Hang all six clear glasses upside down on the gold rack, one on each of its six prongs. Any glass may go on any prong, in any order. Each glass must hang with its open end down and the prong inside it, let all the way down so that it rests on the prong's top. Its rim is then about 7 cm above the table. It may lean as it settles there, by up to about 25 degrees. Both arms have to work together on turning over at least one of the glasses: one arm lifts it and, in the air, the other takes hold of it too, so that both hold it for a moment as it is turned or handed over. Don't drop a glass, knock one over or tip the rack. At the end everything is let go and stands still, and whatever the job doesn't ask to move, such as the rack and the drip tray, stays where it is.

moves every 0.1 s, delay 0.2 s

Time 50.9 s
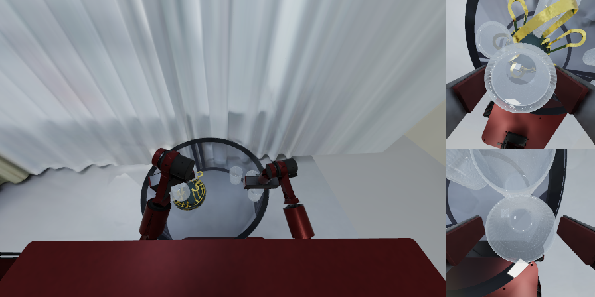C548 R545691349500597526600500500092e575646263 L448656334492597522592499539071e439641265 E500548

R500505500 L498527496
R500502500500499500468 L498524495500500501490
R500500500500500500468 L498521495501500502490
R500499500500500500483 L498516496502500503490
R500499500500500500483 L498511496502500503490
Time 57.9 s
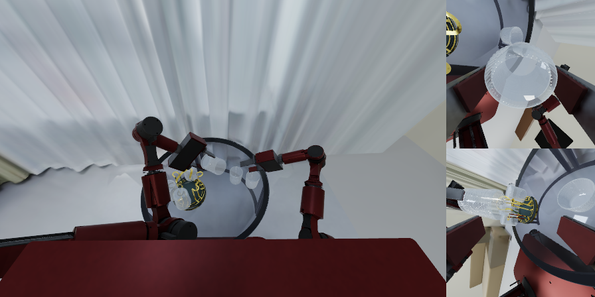C548 R528650355420559511559574531092e576640276 L482636354558581513571442540071e457619282 E500548

R519537518511489470500 L483506512490488533490
R520538518511489469500 L484505511491489531490
R519534516511490470500 L487507508493492522490
R516529514510491473500 L491509505496496513490
R512522511507492479500 L494508503498497507490
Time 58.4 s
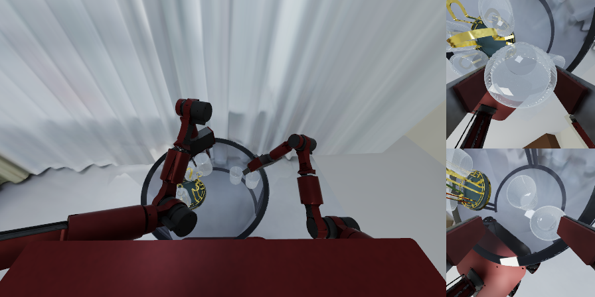C548 R538671364462591515579524556092e584637285 L474640359503600501580497560071e457609293 E500548

R508514508505495486500 L496508502
R504506504503498493500 L498504501e494505501
R501502501 L498501501
hold
hold
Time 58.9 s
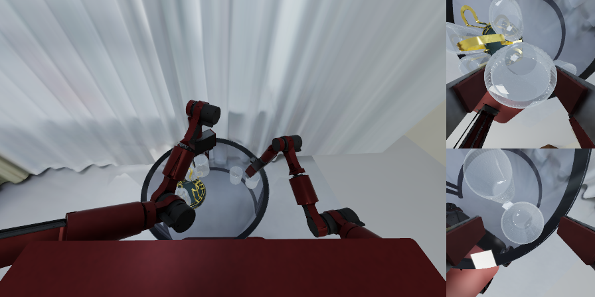C548 R542678368483596520577500563092e584637287 L472644360497600499578502562071e456608295 E500548

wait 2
R501501501 L499500500501500500490
R501502502 L499501500
R501509501 L499506500501500500490
R502515499499500499500 L498509500
R502518499 L497513499501500501490
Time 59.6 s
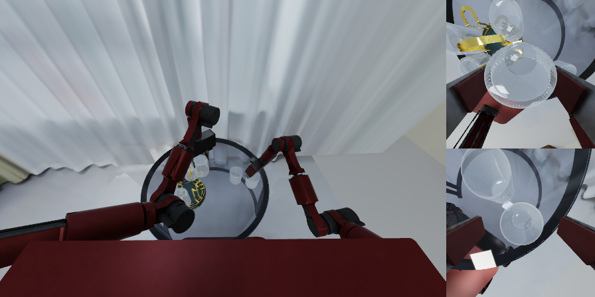C548 R542679369483596521577500563092e584637287 L472645360497600500578502562071e455610294 E500548

R501518500 L496516499501500502490
R500518499 L497520499
R500518499 L498522499499501500490
R500516500 L497524499499501498490
R500515500 L496526499499500497490
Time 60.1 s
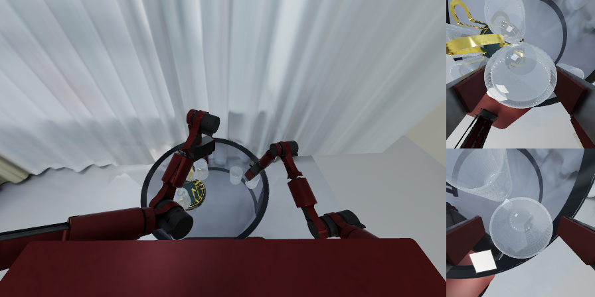C548 R542689368484597520577500564092e585638285 L470654359496600501578503562070e453615291 E500548

R500510500 L496527498499499497490
R500505500 L497526498499500496490
R500502500500500501468 L499524499
R500500500500500501468 L499522500501500500490
R500499500500500500483 L499515500
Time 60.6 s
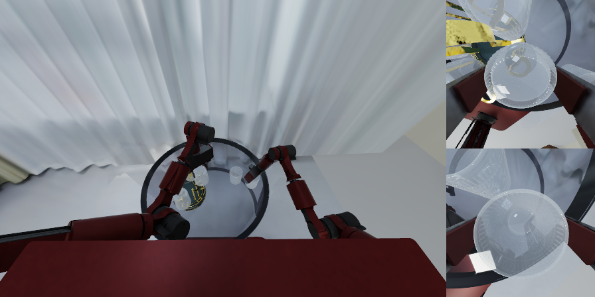C548 R542694368484597520577500564078e585639284 L469668359502600499578499562070e450620288 E500548

R500500500500500500483 L499510499501500502490
R500500500500500500483 L499505500
hold
hold
hold
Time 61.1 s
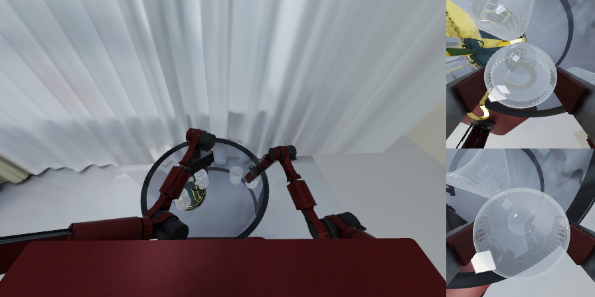C548 R542694368483597520577500564078e585639284 L469673359500600500579500562070e449622286 E500548

R500487500 L500499500500500500514
R500475500 L500500500500500500510
R500457501 L500487501
R500445500 L500474500
R496448500499502505490 L500457501
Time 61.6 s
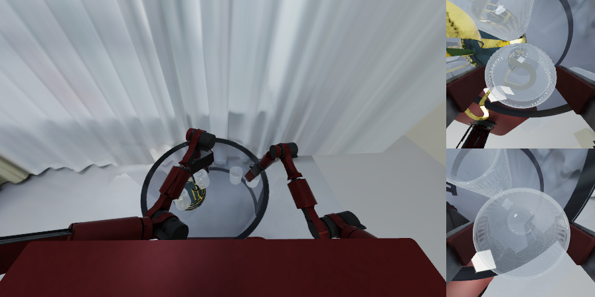C548 R543685367484597519577500564078e585637285 L468671359500600500578500562081e450621287 E500548

R492458497497503509490 L501445500501500499500
R486468492494506516490 L503451499503502493500
R480473489492508523490 L504462497504504488500
R475472486491510528490 L507474494507507479509
R471469484489511531490 L510483491510510471509
